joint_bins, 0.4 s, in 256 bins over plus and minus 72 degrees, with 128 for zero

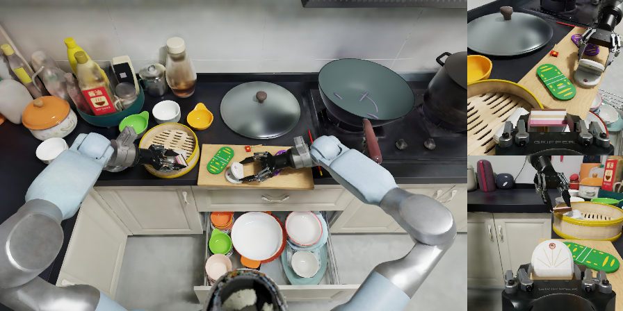R joints -122 -49 79 79 95 9 -60, 529 -9 50, -5 93 -36, 100 5 0, 66. L joints 80 61 -27 -90 -116 -1 56, 549 200 88, 34 -66 -67, -88 -48 3, 55. Camera 2 18 891, 58 0 -82, 0 -100 0

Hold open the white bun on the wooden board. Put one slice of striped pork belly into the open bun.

128 128 128 128 128 128 128 60 136 131 118 132 131 121 136 35
